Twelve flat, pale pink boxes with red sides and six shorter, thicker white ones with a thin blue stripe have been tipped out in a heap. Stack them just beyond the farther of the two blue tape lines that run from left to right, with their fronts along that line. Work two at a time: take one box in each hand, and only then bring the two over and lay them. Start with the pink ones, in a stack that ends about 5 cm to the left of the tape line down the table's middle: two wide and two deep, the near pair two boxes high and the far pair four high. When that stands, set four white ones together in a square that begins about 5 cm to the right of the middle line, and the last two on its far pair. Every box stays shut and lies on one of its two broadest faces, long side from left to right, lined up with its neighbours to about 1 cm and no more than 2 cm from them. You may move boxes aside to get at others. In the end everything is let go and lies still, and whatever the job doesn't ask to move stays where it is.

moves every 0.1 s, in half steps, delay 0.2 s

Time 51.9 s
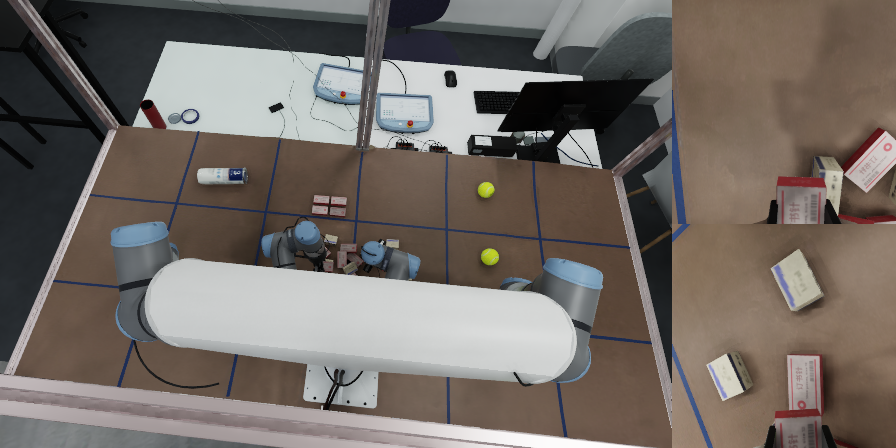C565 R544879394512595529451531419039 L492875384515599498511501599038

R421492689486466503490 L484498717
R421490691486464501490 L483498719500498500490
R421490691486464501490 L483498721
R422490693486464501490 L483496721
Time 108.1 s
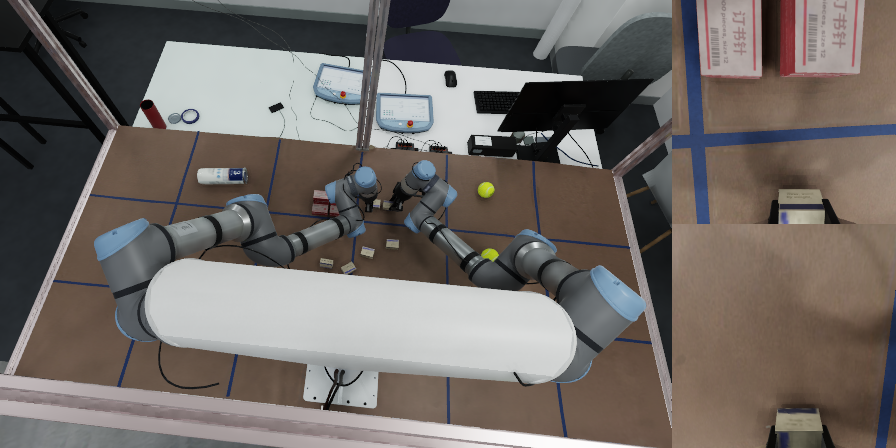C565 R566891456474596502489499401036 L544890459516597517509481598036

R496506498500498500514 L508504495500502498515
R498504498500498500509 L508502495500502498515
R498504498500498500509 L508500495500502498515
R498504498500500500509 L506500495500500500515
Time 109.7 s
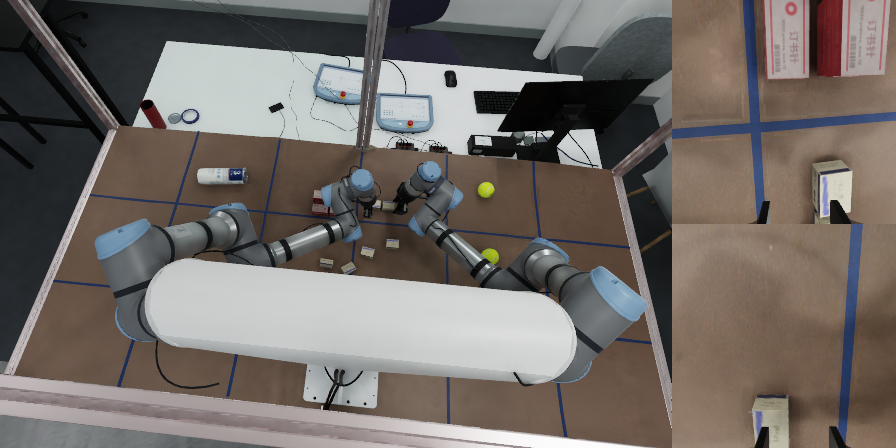C565 R569881447474596502490499401054 L542879444520597512513485598051

R507496338 L459502321477520492500
R506498351 L461504335481518492500
R507498373 L468504363485514495500
R507500393 L472504384487512495500
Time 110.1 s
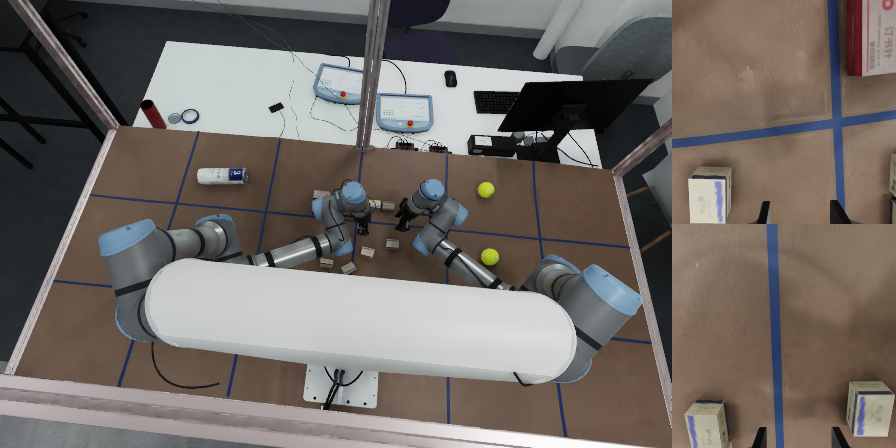C565 R570880428475597503490500400056 L538879422525597501522494597051

R506500419 L477502414492508499500
R504500439 L481502436494506499500
R502500462 L486502459
R502502478 L488502477
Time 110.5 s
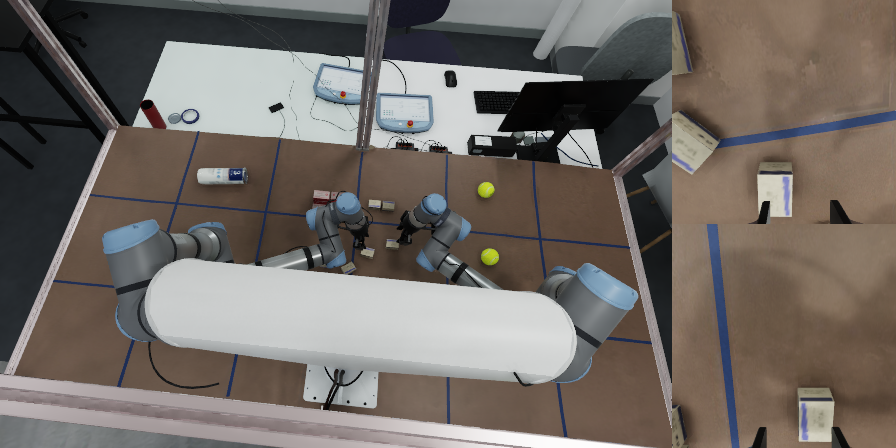C565 R570879415476597503491501400056 L535879407527596494527499596051

R501502488 L491502489
R501502494 L491502495
R502502496 L494502499
L496502500
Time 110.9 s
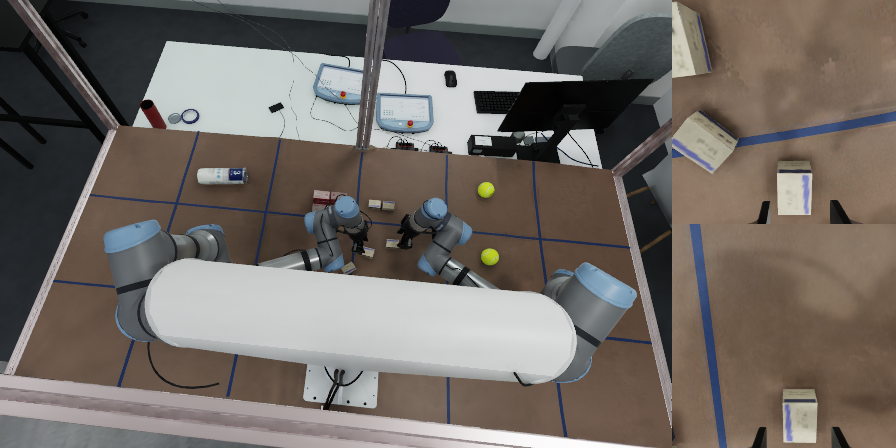C565 R570879411476597503491501400056 L534879403527596492528500596051

hold
hold
hold
hold
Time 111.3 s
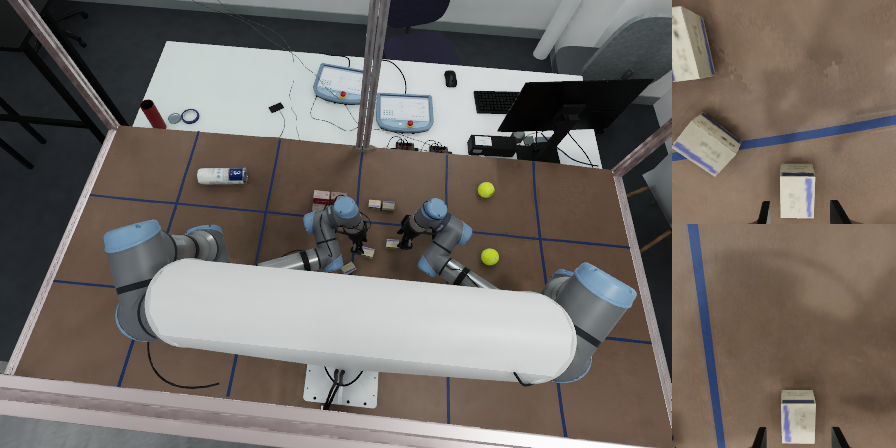C565 R571880411476597503491500400056 L533879403527596492528500596051

R498508500 L504508502
R494518501 L506518501
R490536501 L512534499
R486552501 L518548496
R484554502 L520552496
R484554502 L520552496
R486546503 L518544496
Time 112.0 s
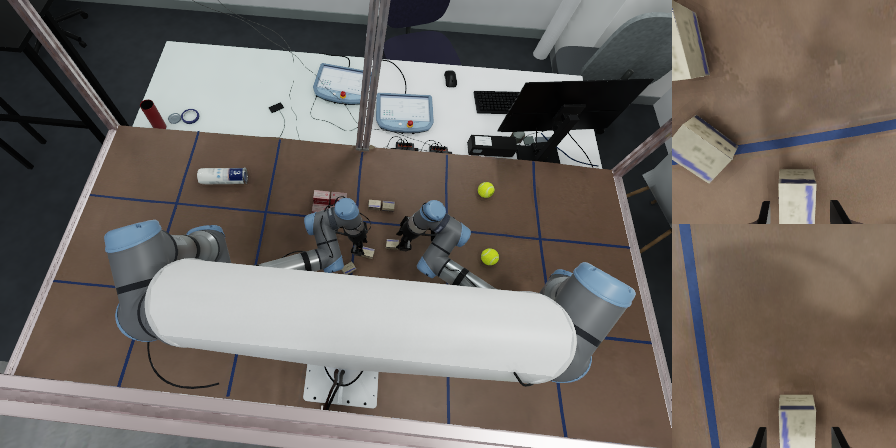C565 R570883411476597503490500400056 L534883403527596492528500596051

R486540503 L516538496
R490530503 L512528497
R492524503 L510522497
R494514503 L508512497
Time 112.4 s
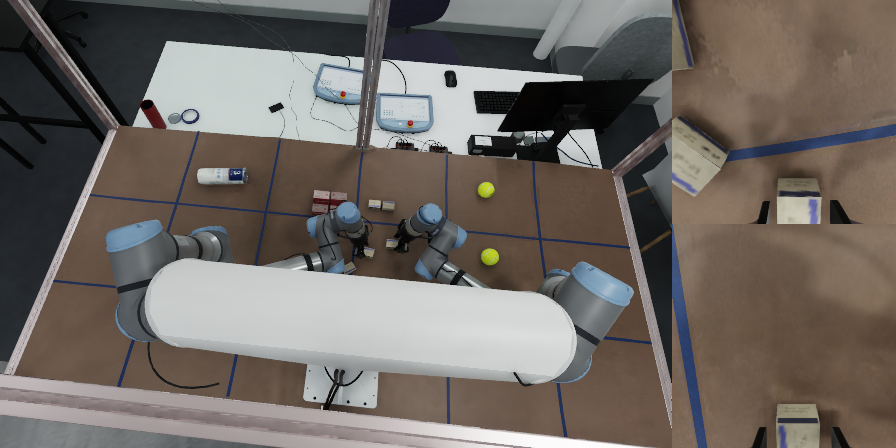C565 R568889411476597503490500400056 L536889403527596492528500596051

R494508503 L506506497
R496504502502500500470 L506502499500498500474
R496502502502500500470 L506500499500498500474
R496500502500500500470 L504500500500500500474
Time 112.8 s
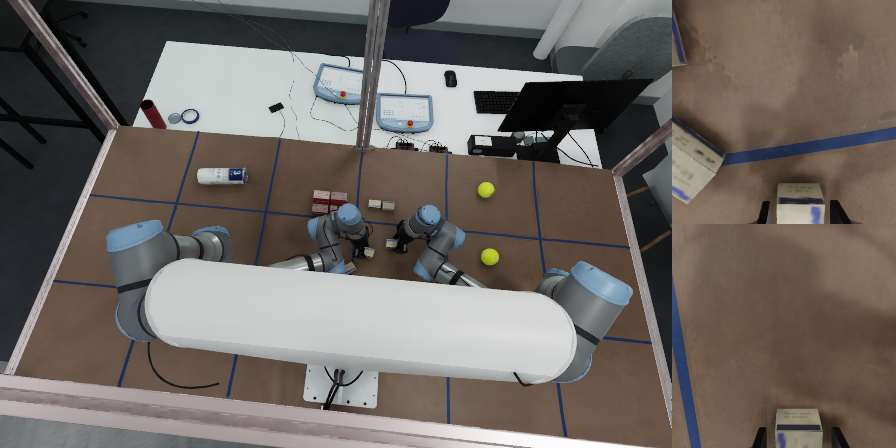C565 R568891411476597503490500400056 L536891403527596492528500596051

R498500500 L504498500
R498492500500500500481 L502492500500500500484
R498486500500500500489 L502484500500500500489
R500466500500500500464 L500466500500500500463
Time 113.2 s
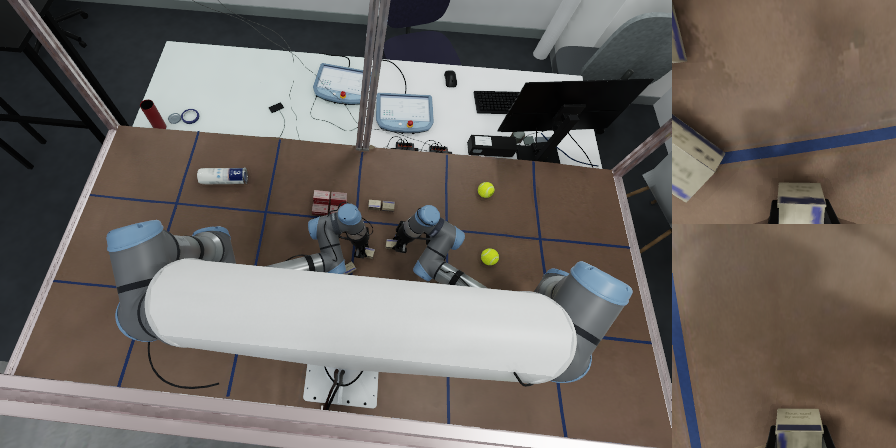C565 R568892411476597503490501400036 L537891403526596492528500596036

R500446502500500500464 L500446500500500500463
R502434504500500500464 L498434502500500500463
R504430504 L496430504
R504438502 L494440503
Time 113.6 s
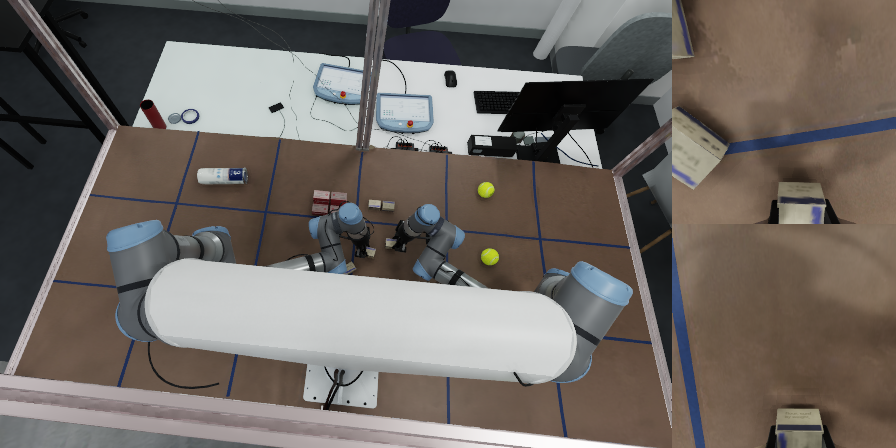C565 R567888411476597503491501400036 L538888402527596492528500596036

R504450502 L494452503
R504466502 L494468503
R504480502 L492482503
R504488502 L492490505
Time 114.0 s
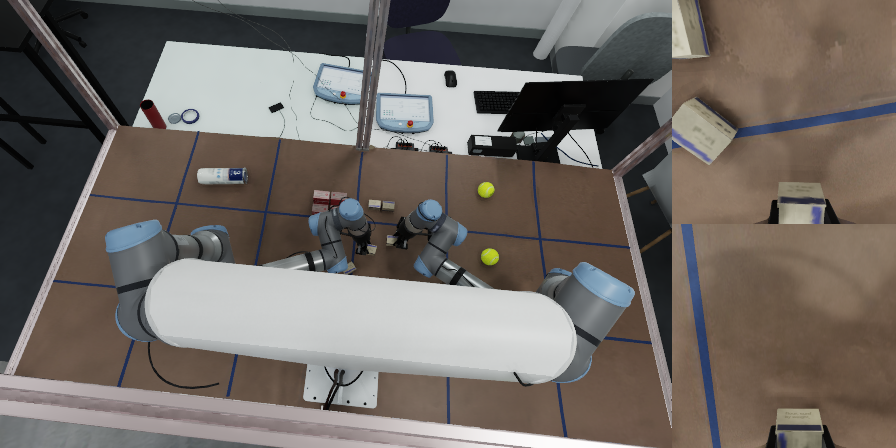C565 R567881411476597503491501400036 L538880402527596492528500596036

R504494502 L492496505
R504496502 L494498505
R504496502 L494498505
R504498502 L494500503
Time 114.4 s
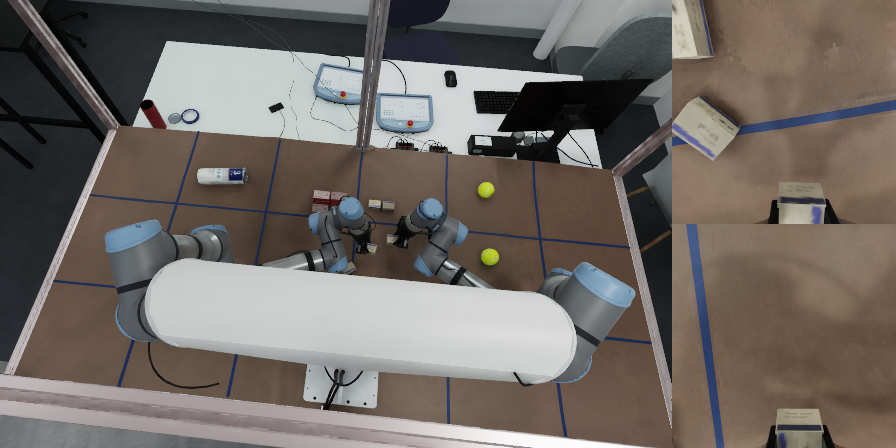C565 R567879411476597503491501400036 L538879402527596492528500596036

R504498502 L496500502
hold
hold
hold
hold
